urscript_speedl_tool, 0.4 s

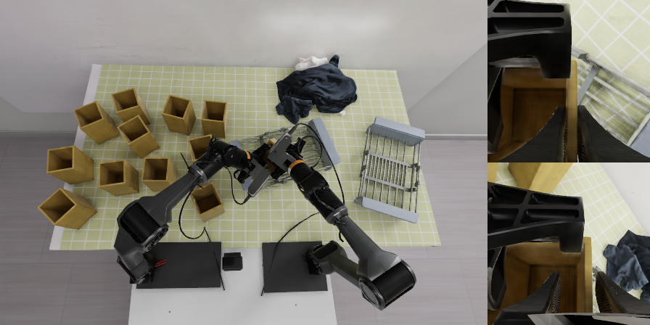R 142 776 336, -27 64 72, 55 -51 66, 31. L 104 811 283, 60 80 10, -57 51 -65, 6. Camera 982, 4 94 35, 100 -4 0

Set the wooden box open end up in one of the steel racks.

speedl(in_tool([0.002, -0.001, 0.000, 0.00, 0.00, 0.00]), a=5) # right
rq_move(178) # right
speedl(in_tool([0.000, 0.000, 0.000, 0.00, 0.00, 0.00]), a=5) # left
rq_move(255) # left
